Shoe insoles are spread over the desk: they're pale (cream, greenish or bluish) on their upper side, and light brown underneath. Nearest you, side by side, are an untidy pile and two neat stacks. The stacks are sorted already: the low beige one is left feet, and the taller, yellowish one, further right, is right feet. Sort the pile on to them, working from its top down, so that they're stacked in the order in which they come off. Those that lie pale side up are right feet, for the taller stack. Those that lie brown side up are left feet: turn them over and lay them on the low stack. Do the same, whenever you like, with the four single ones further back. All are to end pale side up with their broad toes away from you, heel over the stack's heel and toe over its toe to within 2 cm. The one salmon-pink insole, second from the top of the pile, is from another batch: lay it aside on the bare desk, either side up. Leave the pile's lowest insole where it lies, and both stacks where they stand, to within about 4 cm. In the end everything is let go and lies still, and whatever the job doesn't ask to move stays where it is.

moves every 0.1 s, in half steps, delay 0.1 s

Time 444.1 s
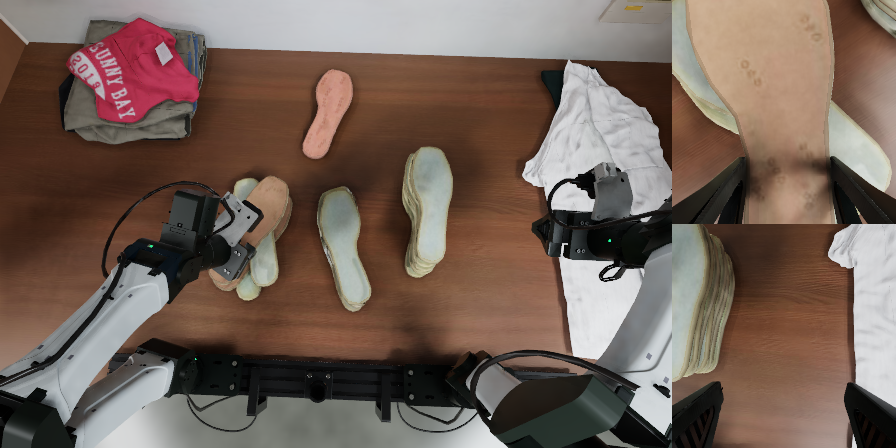C572 R586653299481589541598520501080 L455685303524590536582501442055

R309502519494502598500 L522346555504492483500
R300508507490504603500 L536368540484486466500
R297502497487504606500 L555396521466480449500
R307498492486508603510 L579438496451476432500
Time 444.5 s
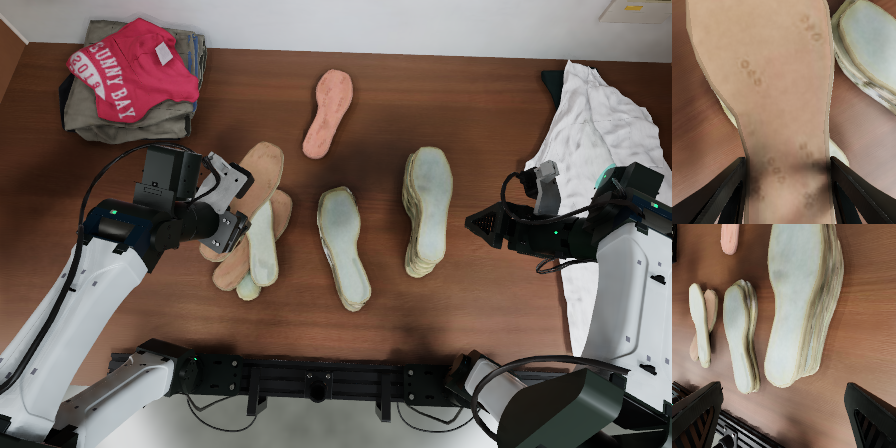C572 R557656301442573536579562501080 L457664309529590533585492448055

R316496486482510605510 L595462483443470418500
R342508491467512603509 L606484476443468411500
R364520493447512601505 L613496476444466406500
R395512508441510591500 L617512478443466404500
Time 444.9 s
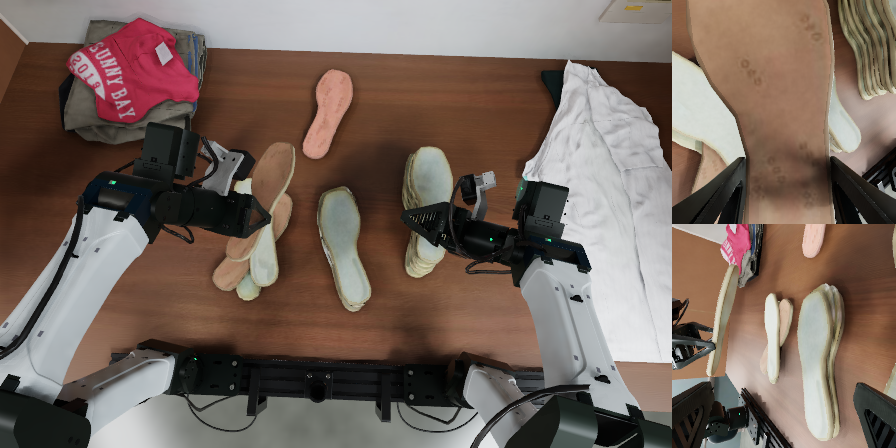C572 R531660306418540541547588509093 L469661308556581520581452468055

R415506521441510581500 L616522475439466403500
R437482524454508568500 L612512489441468407500
R455466518460506558500 L605504496441472412500
R476472508461506542500 L588488507446478422500
